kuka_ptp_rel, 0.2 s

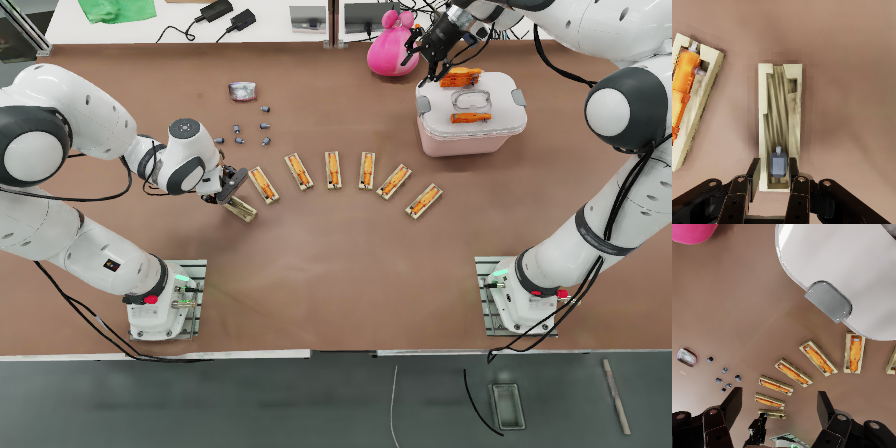R joints 28 10 -10 -108 36 115 51, 534 -211 283, -14 49 -86, -77 -60 -21, 73. L joints -29 -1 -1 -168 3 168 92, 284 365 34, 0 0 -100, -82 57 0, 29. Camera -233 21 1052, 38 -1 -93, -2 -100 0

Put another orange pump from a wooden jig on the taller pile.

R: PTP_REL {A1 3.27, A2 -0.34, A3 3.32, A4 -0.30, A5 -2.51, A6 3.07, A7 -2.61}
R: GRIP(72.7)
L: PTP_REL {A1 -0.33, A2 -5.19, A3 0.14, A4 0.24, A5 -1.50, A6 -5.69, A7 1.49}
L: GRIP(33.1)
